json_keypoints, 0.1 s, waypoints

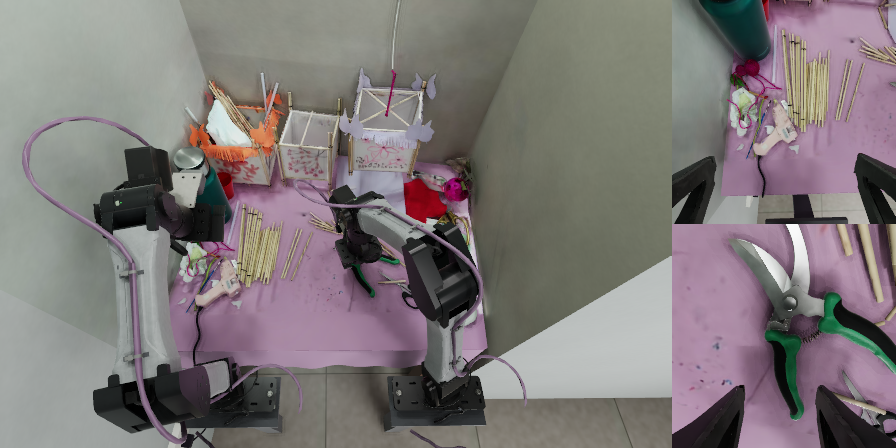R 311 -60 65, 0 -1 -100, 33 -94 1, 45. L 272 274 307, 45 0 -89, -2 -100 -1, 90. Camera -117 10 932, 53 -2 -85, -1 -100 1
{"right": {"points": [310.7, -58.8, 184.5, 300.1, -29.2, 64.2, 321.5, -90.9, 64.9]}, "left": {"points": [217.9, 273.6, 414.0, 271.5, 219.0, 306.5, 273.3, 328.6, 307.5]}}

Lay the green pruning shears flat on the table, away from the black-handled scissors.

{"right": {"points": [301.7, -58.8, 164.5, 290.0, -29.1, 44.4, 311.6, -90.8, 44.8]}}
